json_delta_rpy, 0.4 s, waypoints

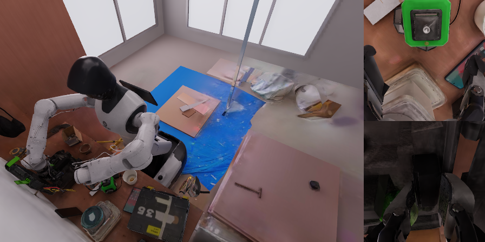R 520 -283 81, 7 -10 -99, 100 5 7, 28. L 365 110 183, -16 -21 -96, -80 60 0, 91. Camera 473 769 1278, -55 -34 -76, -53 85 0

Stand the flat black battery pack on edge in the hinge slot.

{"right": {"position": {"x": 0.0, "y": -0.9, "z": -1.3}, "rotation": {"roll": -0.1, "pitch": -0.1, "yaw": 0.0}, "grip": 0.00}, "left": {"position": {"x": -0.1, "y": 0.0, "z": -0.1}}}
